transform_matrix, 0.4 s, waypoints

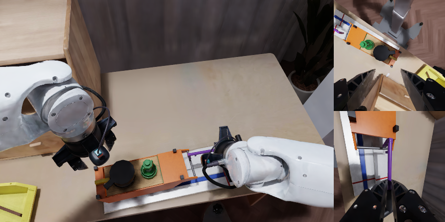R 373 -210 129, 49 4 -87, 87 4 49, 8. L 348 129 249, 0 0 -100, -57 82 0, 59. Camera 88 -12 817, 54 -8 -84, -14 -99 0
right matrix: -0.058 0.870 0.490 0.373 0.998 0.043 0.042 -0.210 0.016 0.491 -0.871 0.129; gripper: 0.008
left matrix: -0.822 -0.570 0.001 0.348 -0.570 0.822 -0.004 0.129 0.002 -0.004 -1.000 0.249; gripper: 0.059

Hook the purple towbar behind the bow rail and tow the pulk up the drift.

right matrix: -0.059 0.868 0.493 0.364 0.998 0.044 0.044 -0.201 0.016 0.495 -0.869 0.133; gripper: 0.000
left matrix: -0.822 -0.570 0.002 0.348 -0.570 0.822 -0.003 0.136 0.000 -0.004 -1.000 0.251; gripper: 0.060
